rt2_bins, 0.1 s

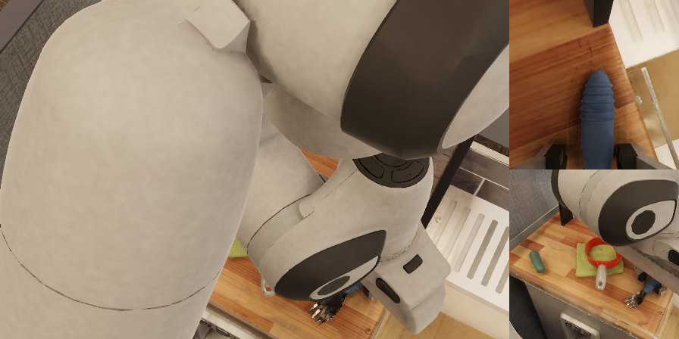R 299 -106 12, -3 -4 -100, -35 -94 4, 36. Camera -13 -144 875, 39 22 -90, 49 -87 0

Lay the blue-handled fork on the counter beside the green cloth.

0 127 128 131 128 128 128 139
